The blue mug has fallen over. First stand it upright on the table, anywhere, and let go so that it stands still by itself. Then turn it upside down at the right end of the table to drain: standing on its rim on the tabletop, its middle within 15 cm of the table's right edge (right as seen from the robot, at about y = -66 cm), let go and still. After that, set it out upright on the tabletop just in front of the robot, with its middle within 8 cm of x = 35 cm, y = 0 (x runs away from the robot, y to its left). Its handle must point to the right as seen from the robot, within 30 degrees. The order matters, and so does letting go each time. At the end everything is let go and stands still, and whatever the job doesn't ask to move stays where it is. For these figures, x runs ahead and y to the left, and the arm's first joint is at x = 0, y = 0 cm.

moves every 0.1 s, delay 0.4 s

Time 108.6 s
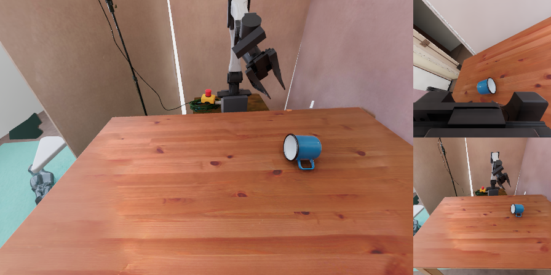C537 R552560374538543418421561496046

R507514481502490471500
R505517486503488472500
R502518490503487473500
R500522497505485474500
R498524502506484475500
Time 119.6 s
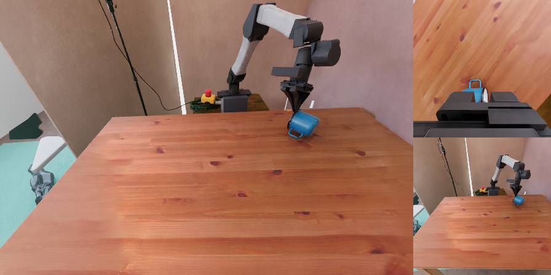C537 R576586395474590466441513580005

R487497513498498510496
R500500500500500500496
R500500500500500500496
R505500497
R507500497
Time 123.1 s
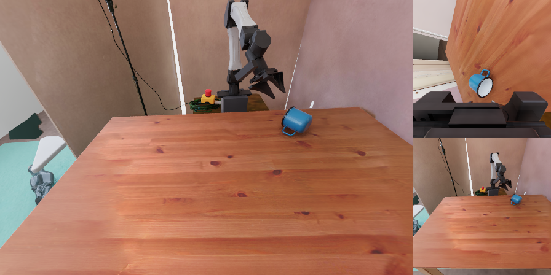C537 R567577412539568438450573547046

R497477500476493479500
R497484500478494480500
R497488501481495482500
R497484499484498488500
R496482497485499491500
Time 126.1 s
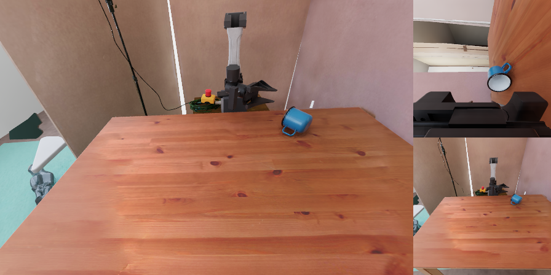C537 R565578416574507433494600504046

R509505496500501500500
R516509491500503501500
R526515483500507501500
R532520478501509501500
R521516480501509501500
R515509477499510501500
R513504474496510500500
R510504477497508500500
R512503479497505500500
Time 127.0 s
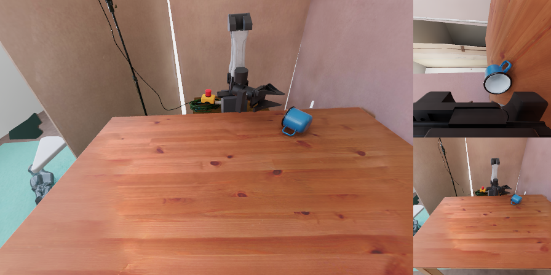C537 R576584413572511431493599508046

R509500479497504500500
R511500478497503500500
R512502481
R509504486
R507505487
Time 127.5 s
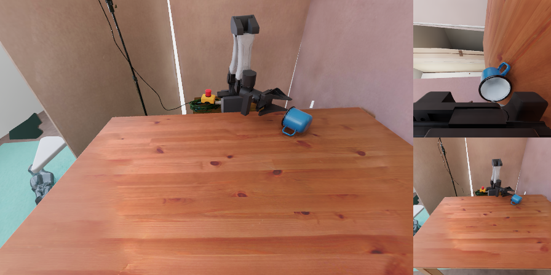C537 R579586408566510426492599507046

R508505488
R509505488
R509506488
R508508489
R507509490
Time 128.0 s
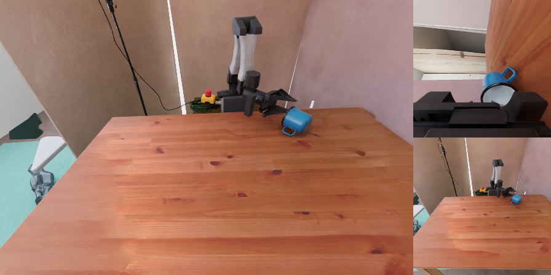C537 R582585403565508425492600504046

R507510492
R506510493
R505510494
R505510495
R504509495
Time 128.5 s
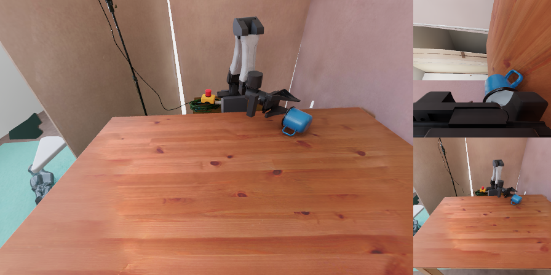C537 R584584401565507424492600503046

R504509495
R504508496
R502506498
R501505499
R500503500
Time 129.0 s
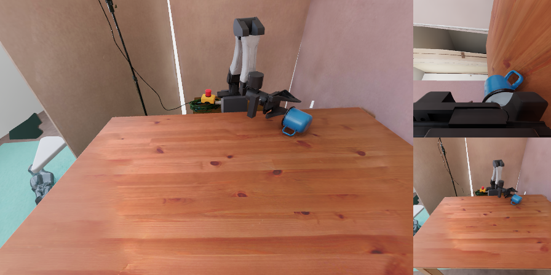C537 R584585400565507424492600503046

hold
hold
hold
hold
R500500500500500500460
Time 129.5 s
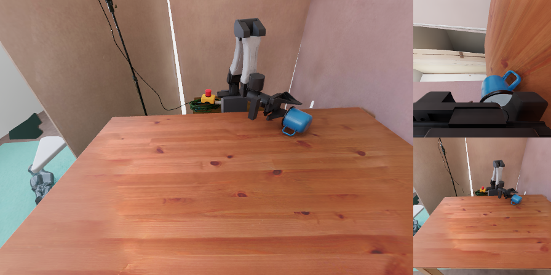C537 R585587400565509425492600505046

R500499500500500500460
R500499500500500500468
R500501500500500500489
R500502501500500500490
R500502501500500500490
R500502501
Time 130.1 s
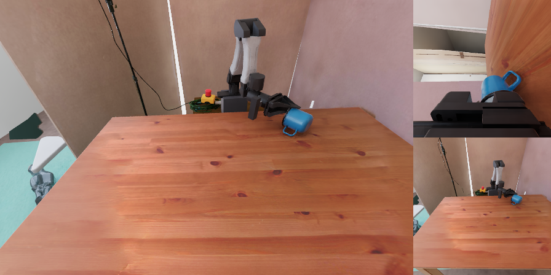C537 R585586400565508425493600505011

R500502501
R500502501
R500502501
R500502501
R500502501
R500502501
R500502501
R500502501
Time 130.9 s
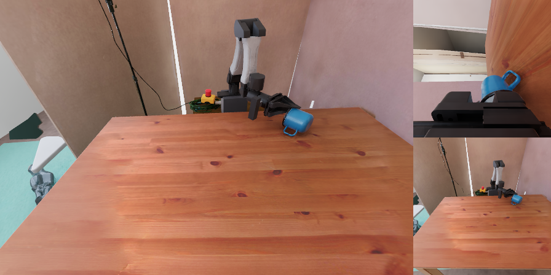C537 R585586400565508425493600504011

R500502501
R500502501
R500502501
R500502501
R500502501
R500494501
R500487500
R500478496503500501490
R500469492505501502490
R499462481507503503490
R499457469508504504490
R498457461510506505490
R496460460513507506490
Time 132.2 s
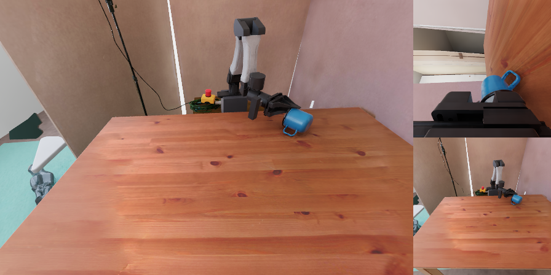C537 R585585400564516425491599513011

R493468465516508508490
R491473470519508509490
R489476477519508510490
R488476481519507510490
R486479487519507511490
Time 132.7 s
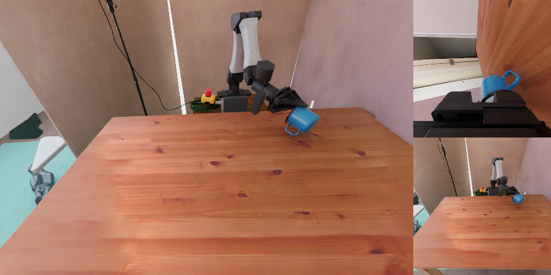C537 R585579387558533425486594531011

R485484491520506511490
R483491497522506512490
R482497503523506512490
R480497509523505513490
R479495513522505513490
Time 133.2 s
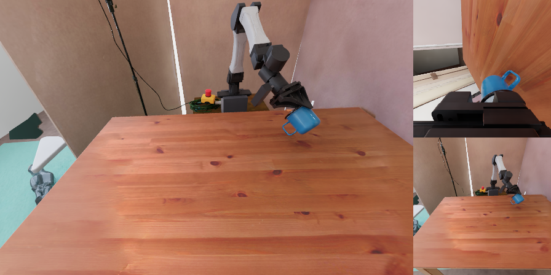C537 R581574378544559433478580556011

R478494518521504513490
R478494522521503513490
R477497527521502513490
R476499531521502513490
R475501535521501513490
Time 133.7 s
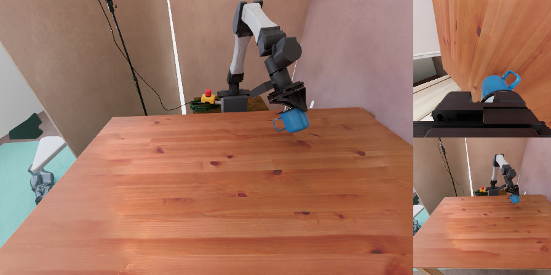C537 R575578380527586456470551581011

R476500535520501512490
R482495526513500509490
R484492522510500507490
R486489518507500506490
R487488514506500505490
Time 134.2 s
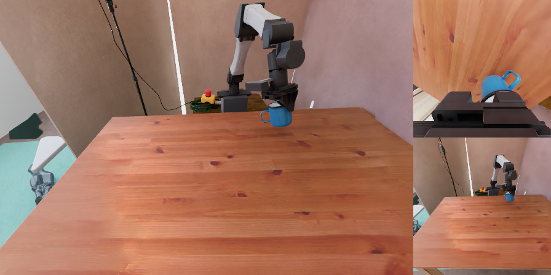C537 R569582391512597481465522591011

R490487508503500503490
R491487506502500502490
R492487504500500502490
R492487502500500502490
R492487502500500502490
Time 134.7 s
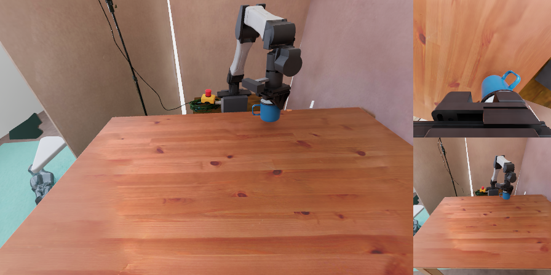C537 R564584400503600498464503593011

R494487500
R494488500498500500490
R495489499498500500490
R496489498
R496489498
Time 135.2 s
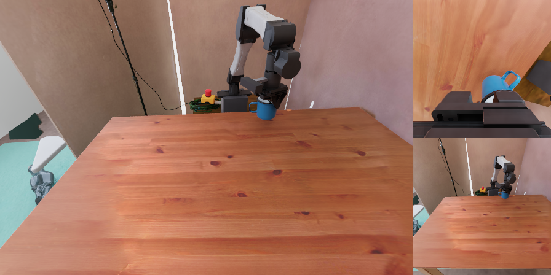C537 R562585404499600504463496593011

R496489497497500499490
R497489496497500499490
R497489496497500499490
R497489496497500499490
R497489495496500499490
